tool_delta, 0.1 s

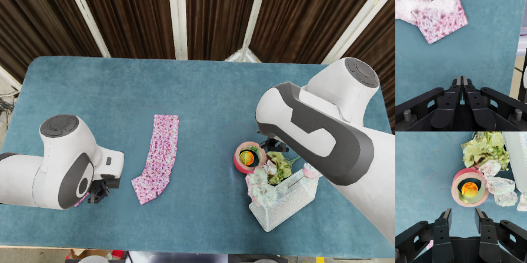R 195 675 239, -26 97 -2, 5 0 -100, 35. L -266 772 101, -2 97 -26, -1 -26 -97, 1. Camera 846, 1 94 35, 100 -1 0

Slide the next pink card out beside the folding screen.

R508482547499492497500 L550499498497502500499
